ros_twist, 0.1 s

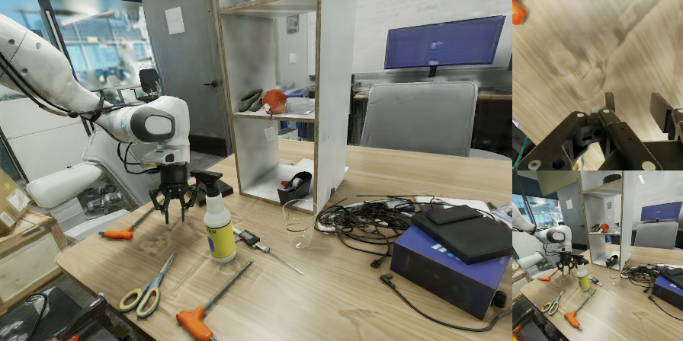R 481 239 65, -29 -6 -95, 83 -51 -22, 38. Camera 125 -341 486, 73 54 -42, 56 -82 -8

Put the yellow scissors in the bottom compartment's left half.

twist: {linear: {x: -0.132, y: -0.018, z: -0.009}, angular: {x: -0.37, y: 0.34, z: -0.55}}
gripper: {position: 0.038}
